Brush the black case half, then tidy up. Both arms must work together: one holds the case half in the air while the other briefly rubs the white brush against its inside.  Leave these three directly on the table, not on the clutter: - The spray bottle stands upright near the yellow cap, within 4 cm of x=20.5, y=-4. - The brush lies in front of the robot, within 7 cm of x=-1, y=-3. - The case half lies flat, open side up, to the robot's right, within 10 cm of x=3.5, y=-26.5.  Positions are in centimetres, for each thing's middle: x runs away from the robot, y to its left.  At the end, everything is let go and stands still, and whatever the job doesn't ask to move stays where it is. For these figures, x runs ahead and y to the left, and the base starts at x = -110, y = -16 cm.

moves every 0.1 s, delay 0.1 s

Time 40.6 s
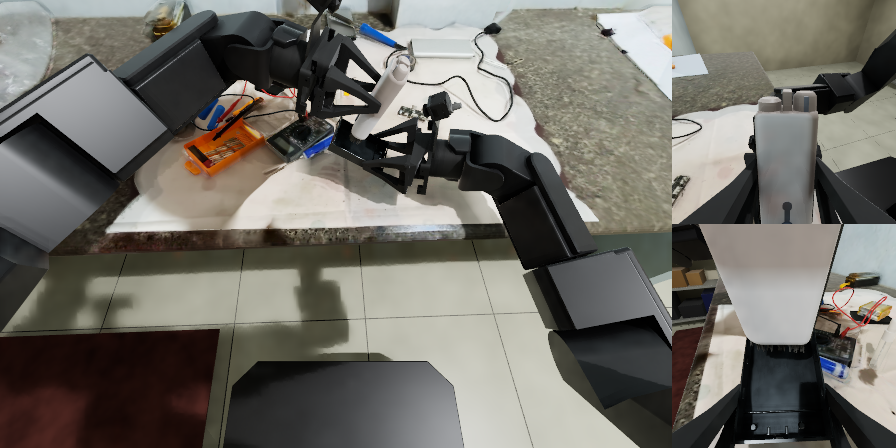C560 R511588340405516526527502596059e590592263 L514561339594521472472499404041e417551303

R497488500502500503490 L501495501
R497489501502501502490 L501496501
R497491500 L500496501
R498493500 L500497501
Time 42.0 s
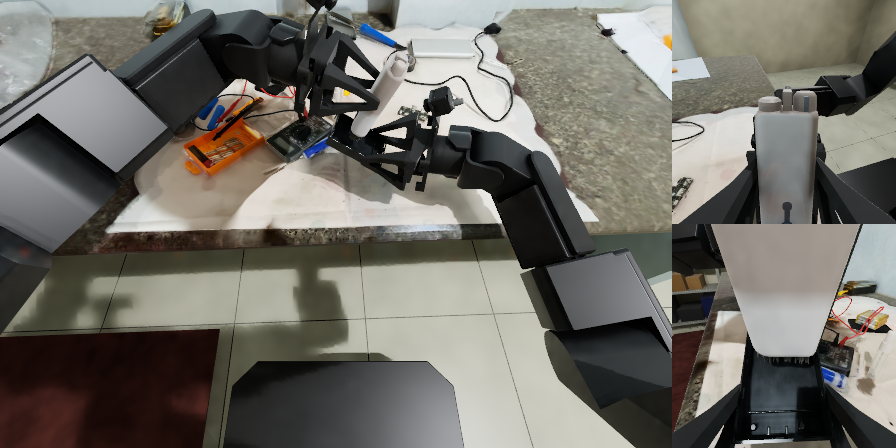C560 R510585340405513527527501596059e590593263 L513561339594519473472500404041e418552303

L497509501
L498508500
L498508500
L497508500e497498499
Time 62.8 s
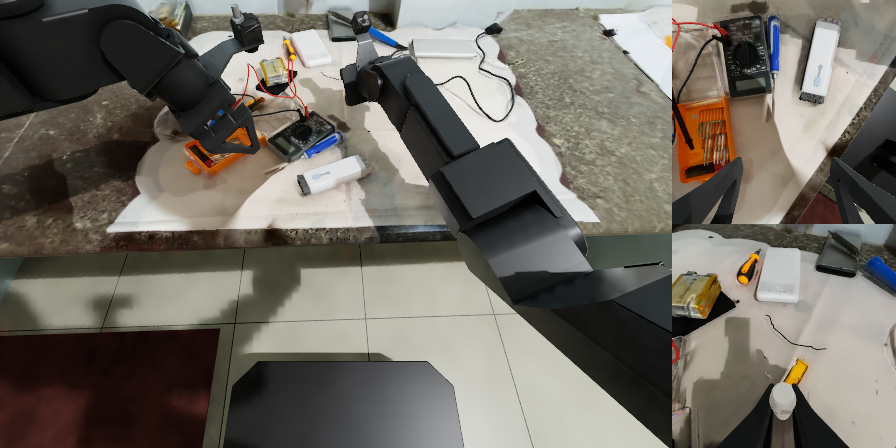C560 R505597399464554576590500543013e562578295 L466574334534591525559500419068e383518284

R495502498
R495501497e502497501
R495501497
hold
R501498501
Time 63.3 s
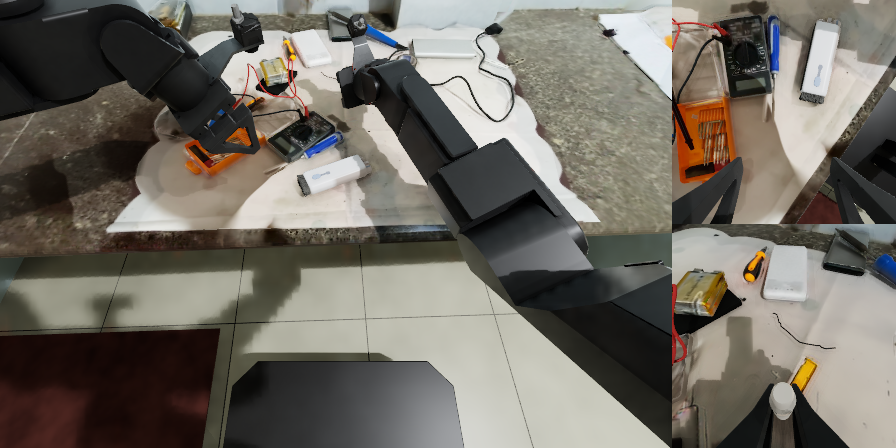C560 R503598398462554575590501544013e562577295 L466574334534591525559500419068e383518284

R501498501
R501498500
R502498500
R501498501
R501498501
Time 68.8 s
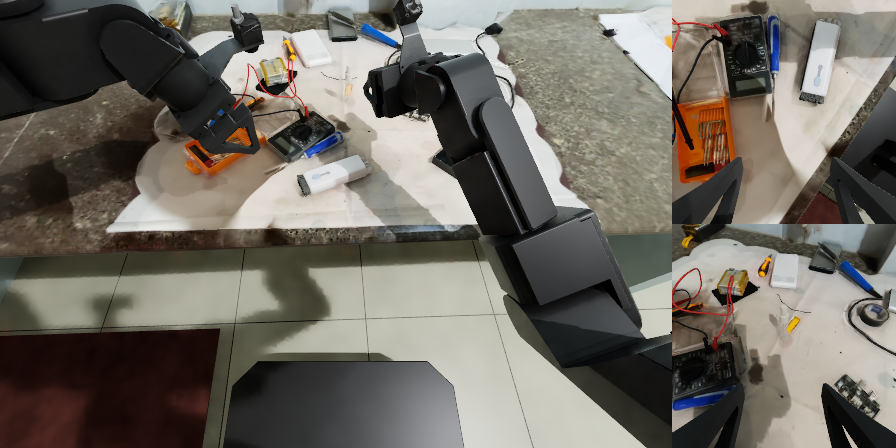C560 R518579369463554576590500544059e578589278 L466574334534591525559500419068e383518284

hold
hold
hold
hold
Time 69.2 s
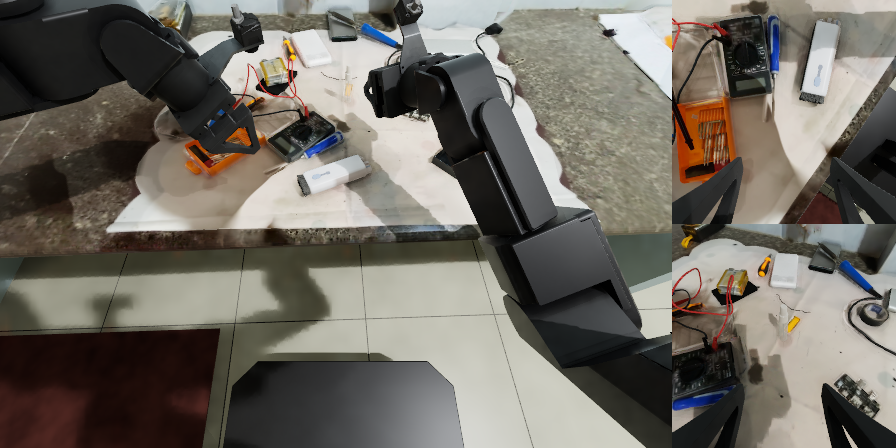C560 R518579369463554576590500544059e578589278 L466574334534591525559500419068e383518284

hold
hold
hold
hold
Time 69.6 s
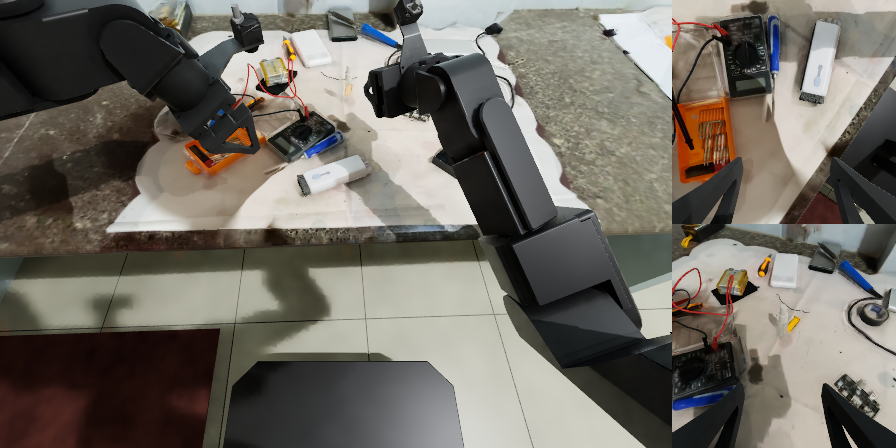C560 R518579369463554576590500544059e578589278 L466574334534591525559500419068e383518284

hold
hold
hold
hold
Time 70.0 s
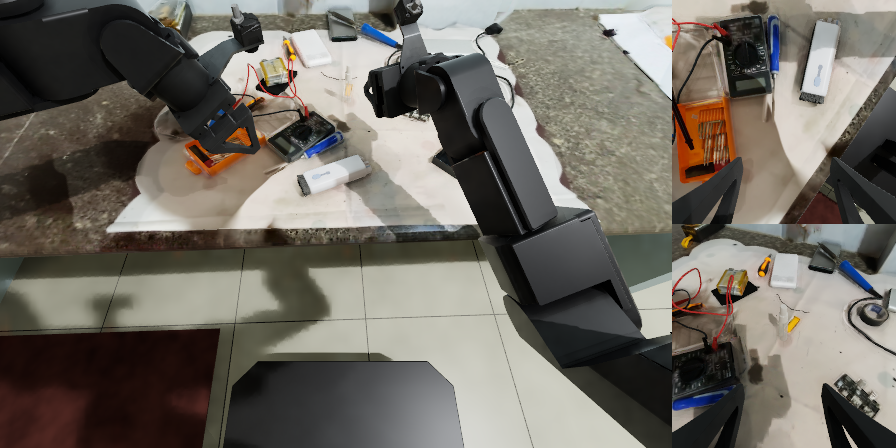C560 R518579369463554576590500544059e578589278 L466574334534591525559500419068e383518284

done
